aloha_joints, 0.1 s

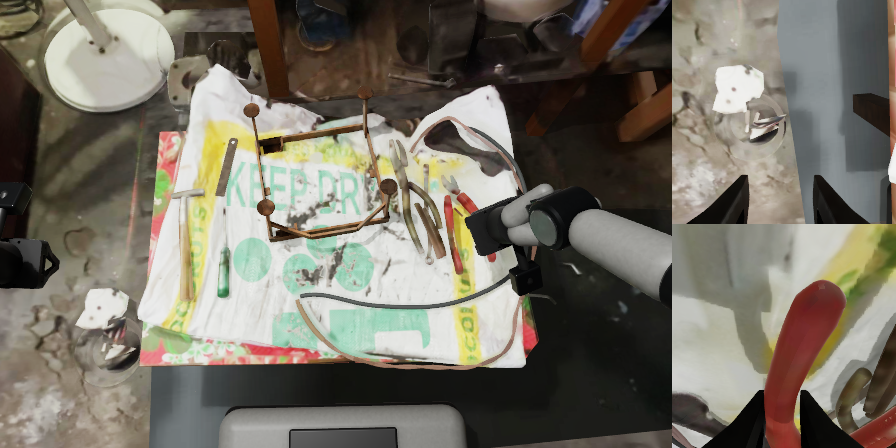R joints -56 39 -84 -68 -100 -29 -8, 473 -245 71, 34 4 -94, -35 93 -9, 16. L joints -16 76 -23 -96 70 52 -4, 400 454 132, 27 -1 -96, -6 -100 0, 30. Camera 183 13 833, 37 -1 -93, -2 -100 0
[-0.277, 1.333, -0.408, -1.678, 1.214, 0.914, -0.066, 0.33, -0.973, 0.672, -1.470, -1.179, -1.744, -0.498, -0.135, 0.17]

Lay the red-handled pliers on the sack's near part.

[-0.277, 1.333, -0.408, -1.678, 1.214, 0.914, -0.066, 0.33, -1.009, 0.691, -1.515, -1.327, -1.760, -0.590, -0.197, 0.00]
